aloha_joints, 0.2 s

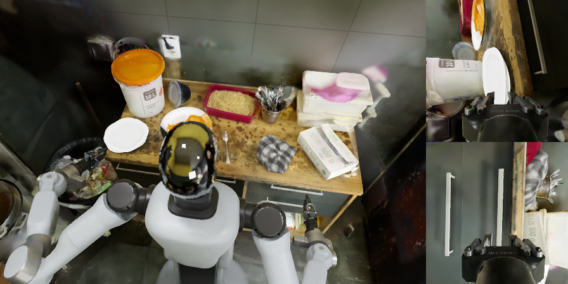R joints -128 68 61 112 -60 23 15, 289 -438 -44, 96 8 -26, 26 2 97, 34. L joints 140 -51 -88 -108 32 -38 6, 336 516 57, 87 -27 -41, -39 13 -91, 29. Camera -360 -113 1205, 58 10 -81, 16 -99 0
[2.445, -0.883, -1.543, -1.889, 0.565, -0.665, 0.101, 0.29, -2.236, 1.180, 1.072, 1.949, -1.049, 0.401, 0.254, 0.33]

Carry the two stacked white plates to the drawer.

[2.426, -0.869, -1.508, -1.878, 0.588, -0.648, 0.089, 0.28, -2.214, 1.172, 1.062, 1.938, -1.048, 0.396, 0.245, 0.33]
